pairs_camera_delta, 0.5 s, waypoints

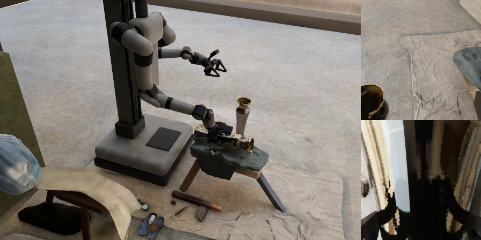R 228 103 1723, 56 57 60, -39 82 -42, 73. L 246 -283 1905, 78 58 -25, -55 43 -72, 89. Base. Camera 1372, 0 -83 -56

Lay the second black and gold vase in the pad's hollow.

R: position x=+4 y=-3 z=-5 rotation rx=-0.2 ry=+0.5 rz=-0.5 grip=+15 | L: position x=-1 y=+1 z=+1 rotation rx=-0.1 ry=-0.1 rz=+0.1 grip=+1
